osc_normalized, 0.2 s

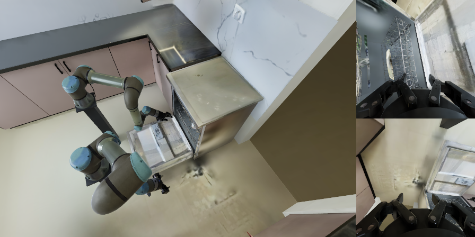R 373 -530 458, 47 8 -88, -16 99 0, 87. L 656 91 246, 69 -18 -71, -68 19 -71, 70. Camera 357 -774 1681, 23 49 -84, 91 -42 0

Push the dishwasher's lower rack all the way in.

done
